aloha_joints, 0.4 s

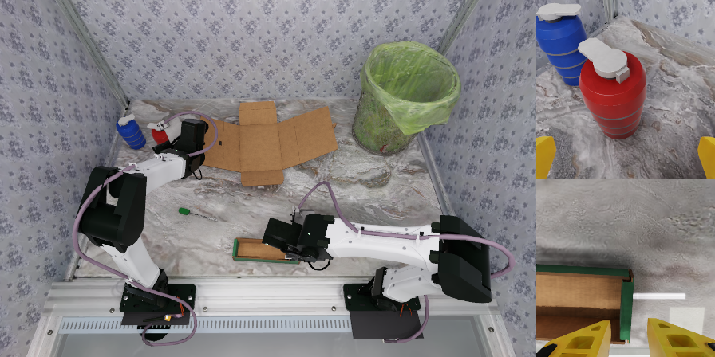R joints 70 82 52 -56 14 71, 118 -87 72, 26 -1 -97, -2 -100 1, 23. L joints -15 103 60 2 -45 -32, 460 303 119, 70 55 -46, 61 -79 -2, 93. Camera -112 -1 853, 50 0 -87, 0 -100 -1
[-0.265, 1.801, 1.047, 0.027, -0.777, -0.551, 1.00, 1.229, 1.432, 0.910, -0.970, 0.243, 1.242, 0.24]

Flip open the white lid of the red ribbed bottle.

[-0.251, 1.857, 1.043, 0.167, -0.855, -0.510, 1.00, 1.229, 1.432, 0.910, -0.970, 0.243, 1.243, 0.25]
